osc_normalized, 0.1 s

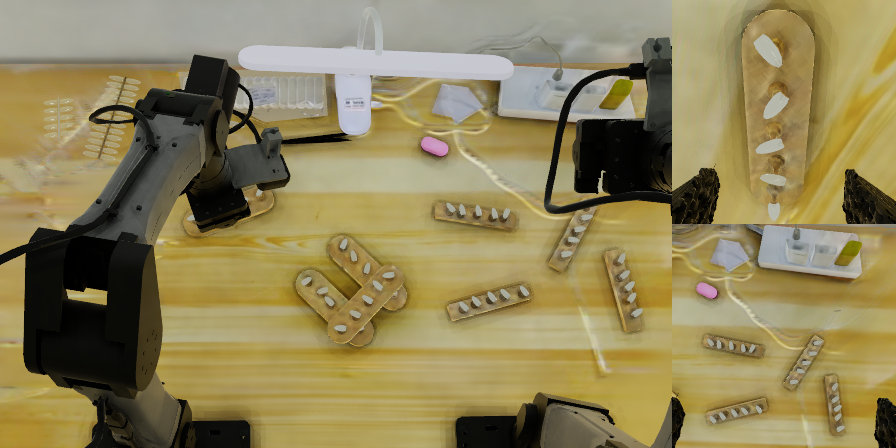R 278 -271 308, 46 0 -89, 1 -100 0, 94. L 316 173 56, -1 0 -100, -94 -34 1, 62. Camera 1 22 967, 30 0 -96, -1 -100 0

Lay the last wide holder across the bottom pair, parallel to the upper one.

[0.000, 0.000, 0.000, 0.000, 0.000, 0.000, -0.98, -0.001, -0.003, -0.012, 0.000, 0.000, 0.000, -0.33]
